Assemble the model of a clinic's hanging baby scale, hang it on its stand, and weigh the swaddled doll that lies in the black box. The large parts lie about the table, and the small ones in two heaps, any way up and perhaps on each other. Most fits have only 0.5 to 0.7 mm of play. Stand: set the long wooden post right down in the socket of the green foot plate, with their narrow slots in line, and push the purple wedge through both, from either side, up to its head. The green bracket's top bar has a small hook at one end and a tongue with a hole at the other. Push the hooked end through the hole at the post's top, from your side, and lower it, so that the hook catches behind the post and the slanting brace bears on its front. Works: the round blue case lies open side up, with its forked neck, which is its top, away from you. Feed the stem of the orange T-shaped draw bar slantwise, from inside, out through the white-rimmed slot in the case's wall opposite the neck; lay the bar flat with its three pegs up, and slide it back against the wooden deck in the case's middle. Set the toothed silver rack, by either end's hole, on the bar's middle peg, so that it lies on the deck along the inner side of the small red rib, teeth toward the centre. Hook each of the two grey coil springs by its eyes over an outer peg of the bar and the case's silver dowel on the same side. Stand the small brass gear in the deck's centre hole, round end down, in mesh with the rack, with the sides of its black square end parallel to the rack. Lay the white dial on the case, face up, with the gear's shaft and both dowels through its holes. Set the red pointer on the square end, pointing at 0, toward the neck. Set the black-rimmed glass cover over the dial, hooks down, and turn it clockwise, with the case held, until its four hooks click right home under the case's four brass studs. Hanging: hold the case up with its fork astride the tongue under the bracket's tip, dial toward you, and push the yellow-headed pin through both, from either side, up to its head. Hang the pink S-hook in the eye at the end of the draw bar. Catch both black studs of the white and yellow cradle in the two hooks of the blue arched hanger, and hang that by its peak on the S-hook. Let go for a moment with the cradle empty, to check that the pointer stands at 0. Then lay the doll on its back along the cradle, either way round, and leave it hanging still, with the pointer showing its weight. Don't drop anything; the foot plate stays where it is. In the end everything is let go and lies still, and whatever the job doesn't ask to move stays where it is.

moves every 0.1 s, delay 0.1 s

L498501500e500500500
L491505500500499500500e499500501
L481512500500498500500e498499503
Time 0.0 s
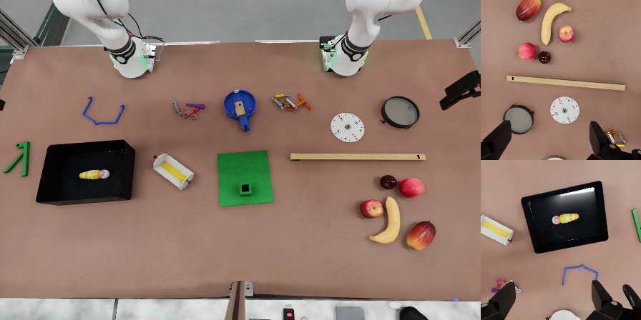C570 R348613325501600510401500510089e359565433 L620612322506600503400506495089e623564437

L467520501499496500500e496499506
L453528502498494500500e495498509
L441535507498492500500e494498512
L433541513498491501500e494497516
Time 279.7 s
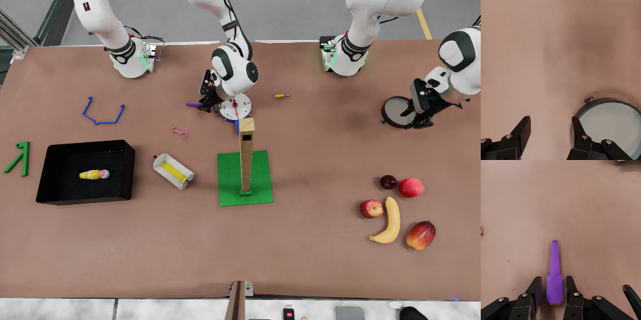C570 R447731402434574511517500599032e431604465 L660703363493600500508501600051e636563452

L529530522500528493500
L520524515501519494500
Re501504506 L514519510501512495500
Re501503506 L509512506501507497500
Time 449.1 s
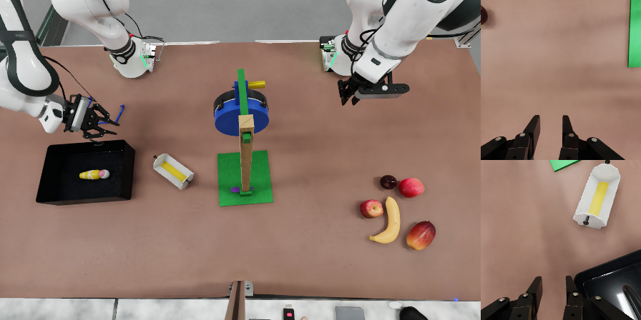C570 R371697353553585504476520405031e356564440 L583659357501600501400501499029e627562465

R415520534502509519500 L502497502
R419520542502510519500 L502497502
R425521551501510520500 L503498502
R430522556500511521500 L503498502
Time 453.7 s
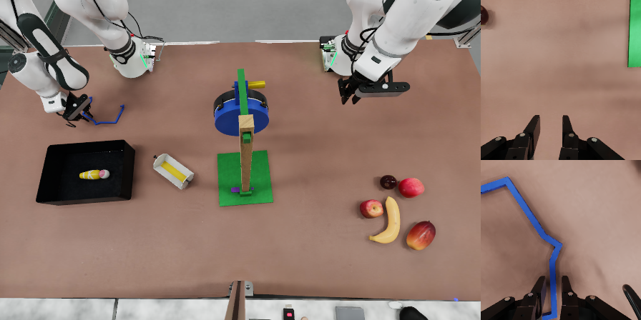C570 R316733387500600501448501415022e350568428 L583658357501600501400501499029e628562466

hold
hold
R500499500499500500477
R500499500499500500477
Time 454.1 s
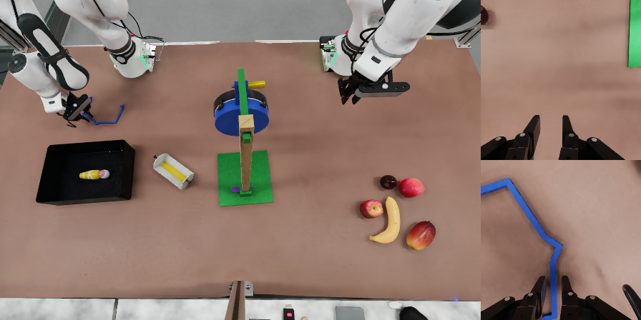C570 R316733387500600501448501415022e350568428 L583658357501600501400501499029e628562466

R500499500499500500478
R500499500499500500494
R500499500499500500494
R500499500500499500494
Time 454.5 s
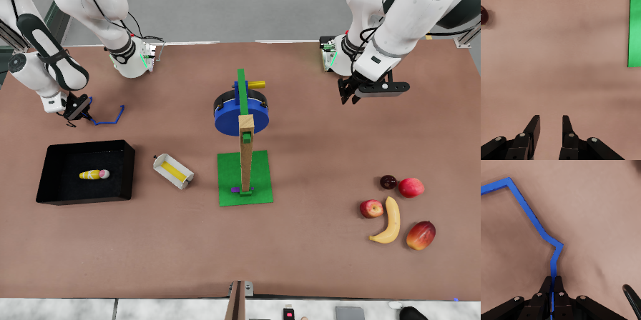C570 R316733387501600500447501415006e350568428 L583658357501600501400501499029e628562466

hold
hold
hold
hold
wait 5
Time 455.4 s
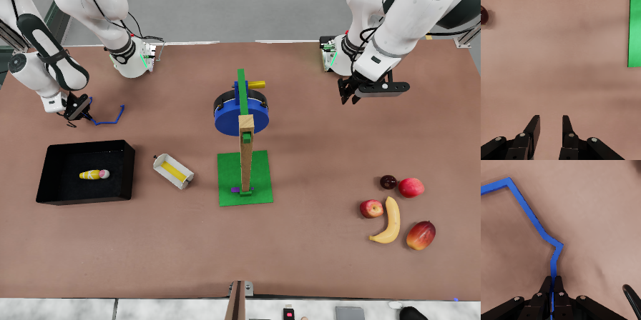C570 R316733387501600500448501414006e350568428 L583658357501600501400501499029e628562466

hold
hold
hold
hold
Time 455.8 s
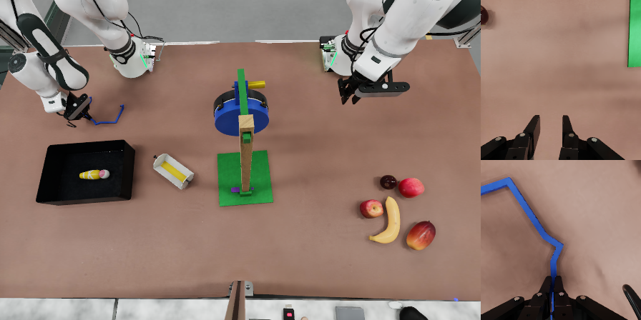C570 R316733387500600500449501414006e350568428 L583658357501600501400501499029e628562466

hold
R501496500
R501493500
R501484501499501500494
R502476501
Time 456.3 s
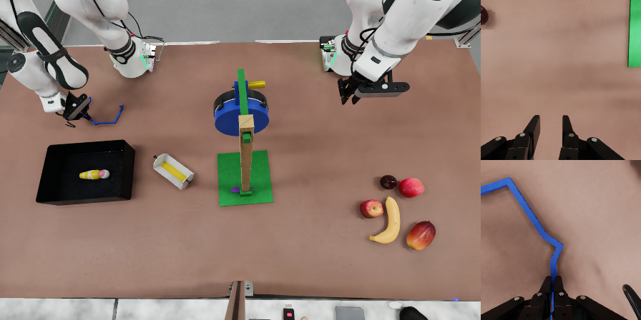C570 R315732387500600501448500414006e350567430 L583658357501600501400501499029e628562466

R507460497498502501494
R512446494496502501494
R518430486493503502494
R521419481490503503494
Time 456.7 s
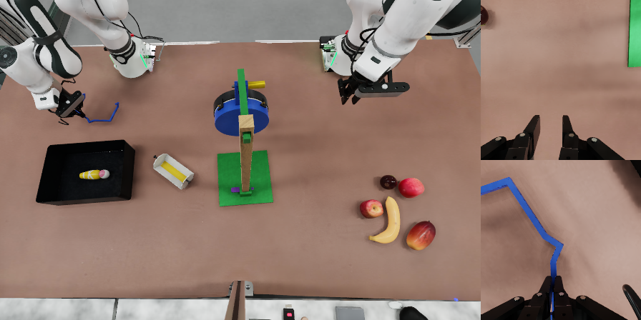C570 R315722385497600501447499415006e351564444 L583658357501600501400501499029e628562466

R526413473487503505494
R531412467485504507494
R540419460484504508494
R547427455483505509494
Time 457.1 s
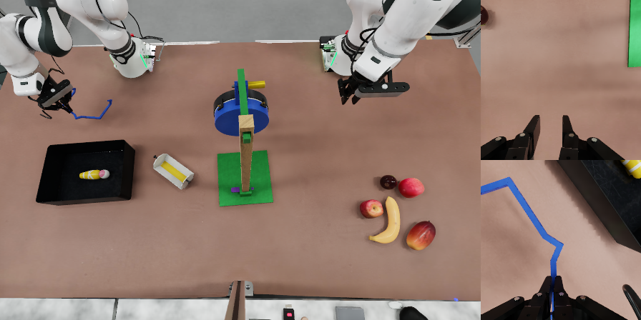C570 R320697375491599489444486418006e358564472 L583658357501600501400501499029e628562466

R557440452482505510494
R566450449482505510494e511508521
R576463449481504511494e513503506
R583470448480504510494
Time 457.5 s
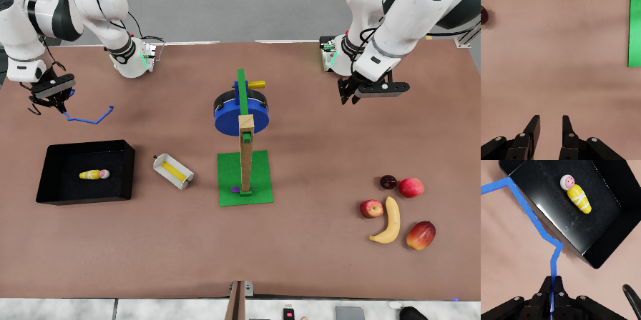C570 R334677361477593472442464427006e365568487 L583658357501600501400501499029e628562466

R588481446479504510494
R589489445478504510494
R587501439478503509494
R585513433479503508494
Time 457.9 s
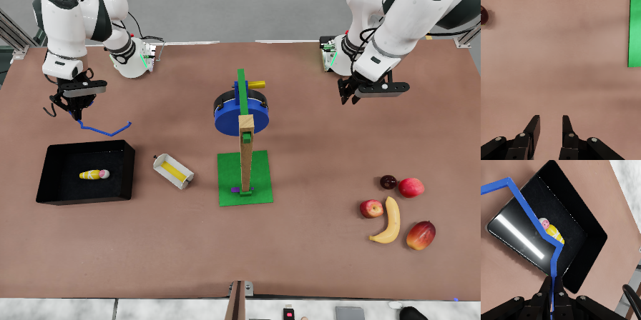C570 R357669348462579452445439443006e375569485 L583658357501600501400501499029e628562466

R579522432482502506494
R566523442487501501494e530493423
R565524443488500500494e518494423
R559520453490499497494
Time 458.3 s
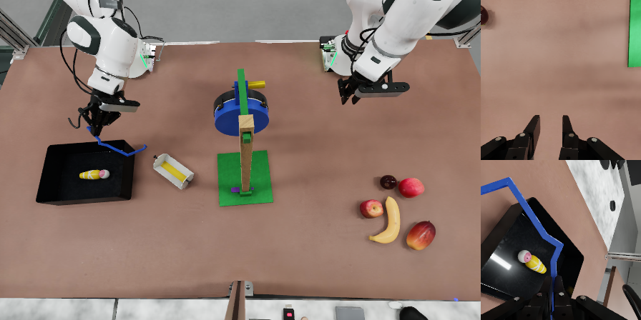C570 R373672334450561439453421460006e393570471 L583658357501600501400501499029e628562466

R557520456490500497494
R555519462490499497494
R559519459486500498494
R554518465488499498494
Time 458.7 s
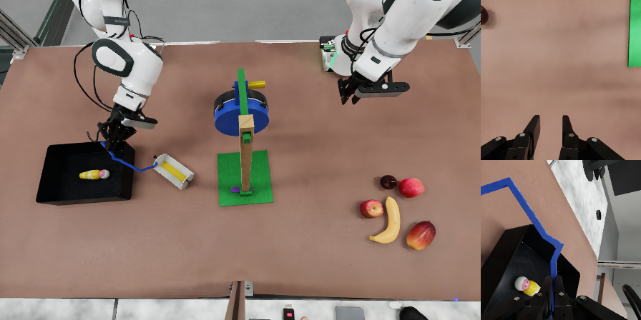C570 R384679323446551433457415470006e400572456 L583658357501600501400501499029e628562466

R554522465486499500494
R553526464484499502494
R547526470484499503494
R542527475486499503494
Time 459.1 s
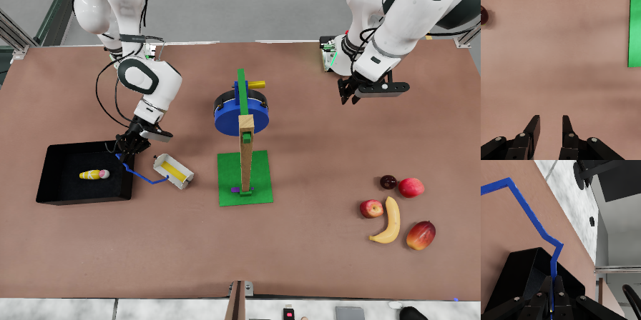C570 R393687315444543429457412480006e411581448 L583658357501600501400501499029e628562466

R535519483490499501494
R531511488494499498494
R529502491496499495494
R528498494498499493494
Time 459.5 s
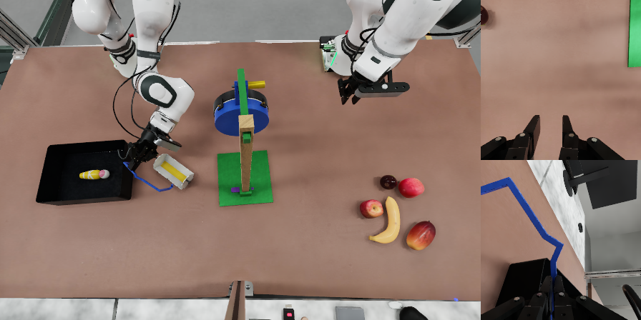C570 R396694311442531425465407488006e424594446 L583658357501600501400501499029e628562466

R527497495499499491494
R527497496500499491494
R527497496500499491494
R527497497500499491494
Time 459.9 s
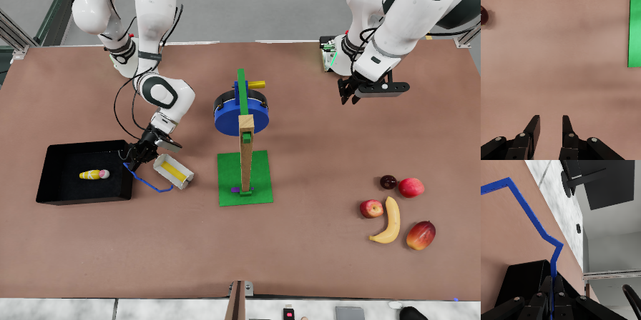C570 R397694311442530424466407489006e426595446 L583658357501600501400501499029e628562466

R524496498500500492494
R516497500500500495494
R508498502
R502499504
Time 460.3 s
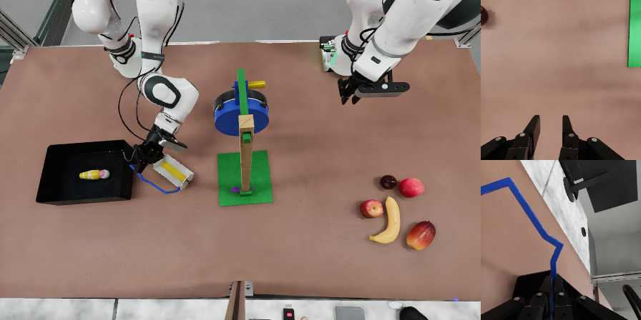C570 R403694309445533424459409490006e426595446 L583658357501600501400501499029e628562466

R499499504
R497499504
R496500503
R496500503
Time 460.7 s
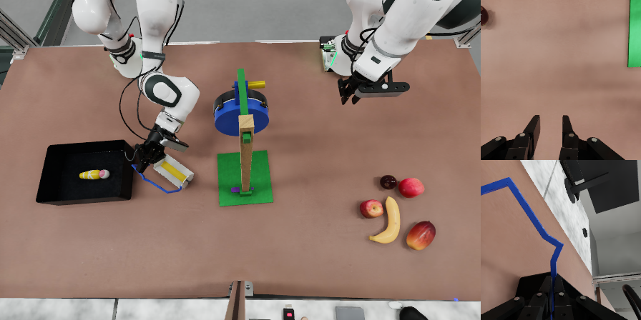C570 R404693309445534424458410490006e425595447 L583658357501600501400501499029e628562466

R496501503
R498500503
hold
hold
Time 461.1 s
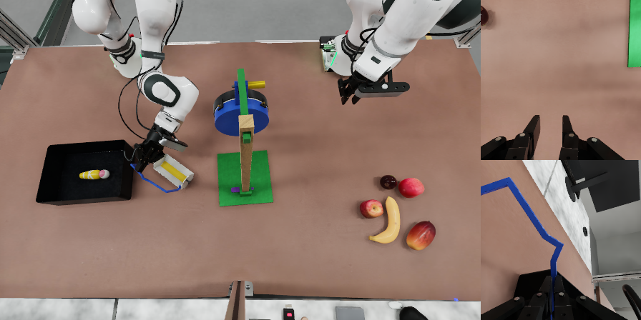C570 R403694310445534424459409489006e425594447 L583658357501600501400501499029e628562466

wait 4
R501502500
R502504501
R504507503
R505510504
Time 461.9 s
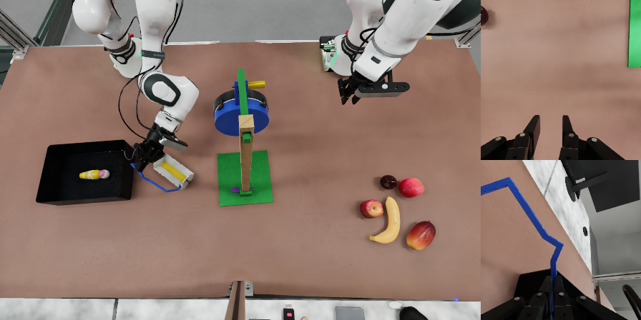C570 R403694310445535424459410489006e425594447 L583658357501600501400501499029e628562466

R506515505
R506518505
R506524506
R506530506
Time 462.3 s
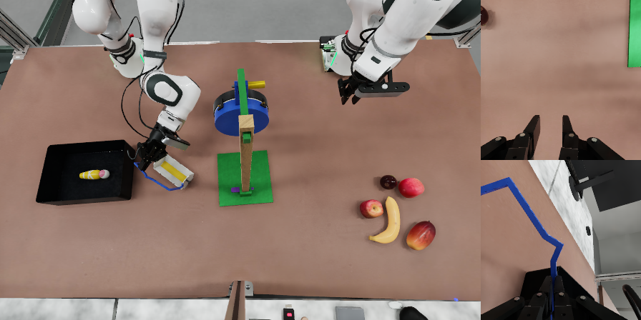C570 R405697312445536425458410487006e425595448 L583658357501600501400501499029e628562466

R505532504
R503532502
R502524499497501501494
R502517496497501501494
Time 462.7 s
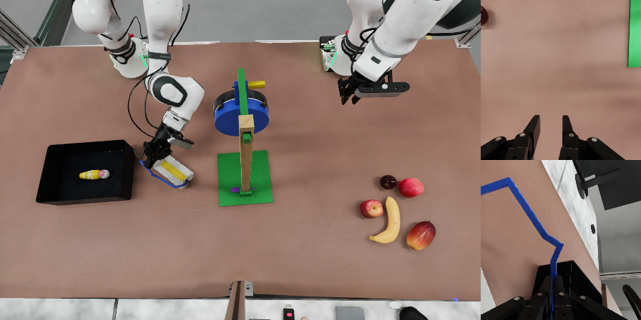C570 R407704316445537425459410486006e427597448 L583658357501600501400501499029e628562466

R505509497496500500494
R508504499496500500494
R512500504496500500494
R515498509496500499494
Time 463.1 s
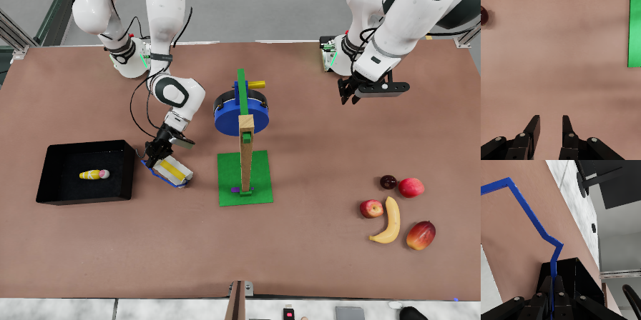C570 R407705317445537425460410485006e428599449 L583658357501600501400501499029e628562466

R515497510496500499494
R513498510497500499494
R507497506
R501496502
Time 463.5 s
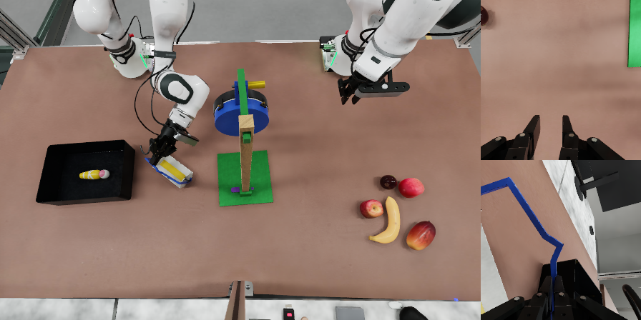C570 R411704320445535424460409487006e428599452 L583658357501600501400501499029e628562466

R497492498
R495487496
R494480495
R495476495
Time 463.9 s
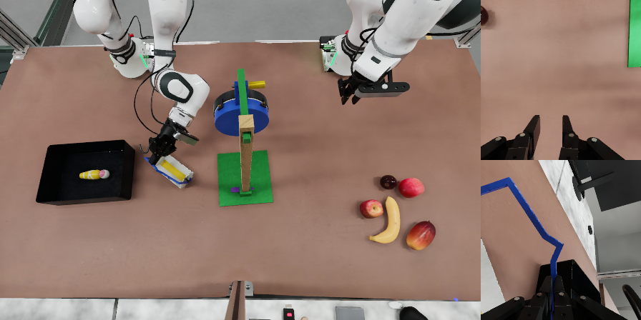C570 R411702319445535424459409488006e427597452 L583658357501600501400501499029e628562466

R497472498e488484507
R499470500e486482509
R500473501
R501479502
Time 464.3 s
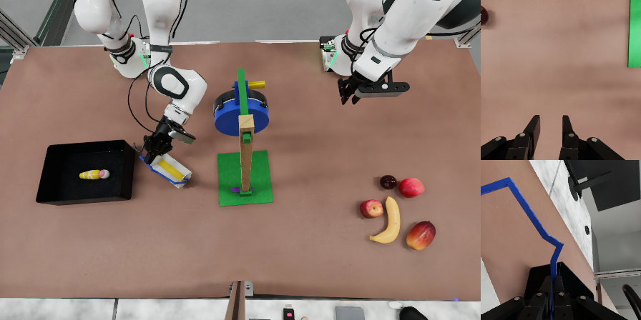C570 R409694318445535424459410488006e425593453 L583658357501600501400501499029e628562466

R501487502
R500493501
R500496500
R500497499
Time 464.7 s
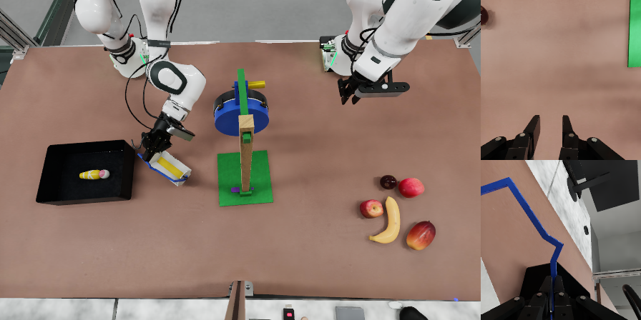C570 R410690319445536425458410488006e422590455 L583658357501600501400501499029e628562466

R501497498
R501496498
R501497498
R502497498
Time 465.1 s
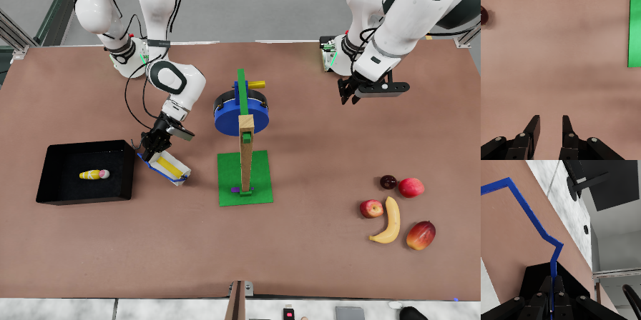C570 R409690319445536425458410488006e422590455 L583658357501600501400501499029e628562466

R502497497
R501498497
R501498497
R501498497
R501499498
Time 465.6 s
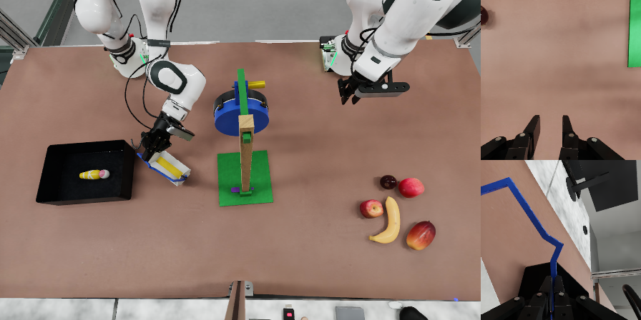C570 R409690319444535425459410488006e422590455 L583658357501600501400501499029e628562466

R502499498
R502500498
R502500499
hold
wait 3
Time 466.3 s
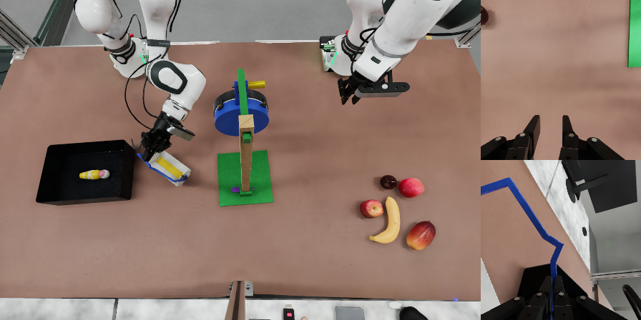C570 R410689318445535424459409488006e422590455 L583658357501600501400501499029e628562466

hold
hold
R501497502
R503493505499498501494
R507486514497496501494
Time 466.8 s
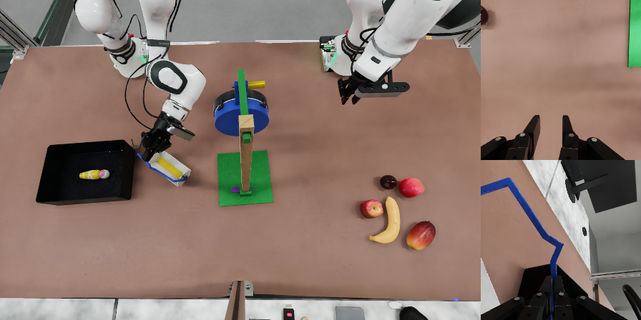C570 R410689318445534424459409488006e422590456 L583658357501600501400501499029e628562466

R511478524495493501494
R515474539494491502494
R517473552493489502494
R521477560493488502494
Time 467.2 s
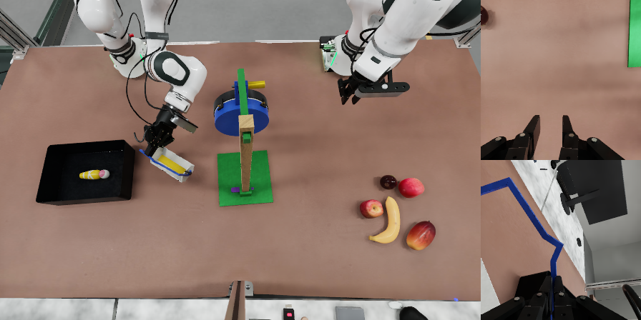C570 R415682322451528418462408491006e420588463 L583658357501600501400501499029e628562466

R523482563492487502494
R527488559492487503494e478502563
R530491554491486504494e483510559
R537493542490486504494
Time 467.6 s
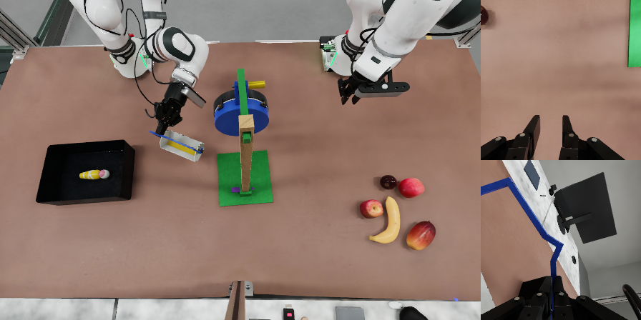C570 R426677340463521409464407493006e412585480 L583658357501600501400501499029e628562466

R542492531488486505494
R548493517487487505494
R554496508486487505494
R560498498486488505494
